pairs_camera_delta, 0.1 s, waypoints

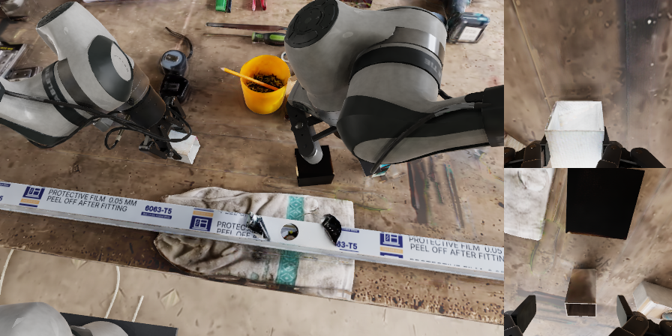R 222 -36 678, 44 37 82, -17 -86 49, 89. L -162 -49 780, 37 51 78, 30 -86 42, 52. Camera 698, -5 -45 -89

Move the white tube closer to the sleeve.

R: position x=+19 y=-14 z=-4 rotation rx=+4.0 ry=+9.5 rz=-4.4 grip=+1 | L: position x=+3 y=-3 z=+3 rotation rx=+0.5 ry=+0.2 rz=-0.3 grip=-40
